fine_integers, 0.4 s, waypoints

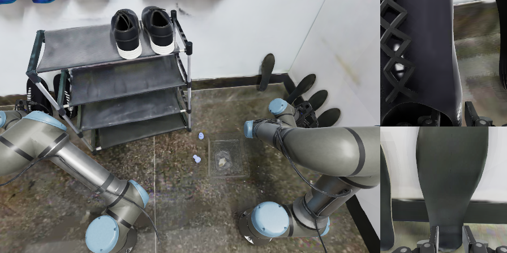R 432 -675 139, 0 -79 -61, -100 -2 4, 32. L 703 813 72, 68 -6 -73, -16 -99 -6, 31. Camera -111 -9 1007, 57 -4 -82, -8 -100 -1
43212,-67489,13906,17052,-16342,7963,3185,70274,81324,7153,29093,-2601,11441,3132

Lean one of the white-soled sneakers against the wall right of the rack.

43189,-67486,13887,17044,-16348,7973,3112,67688,81590,9908,29116,-2605,11458,3280
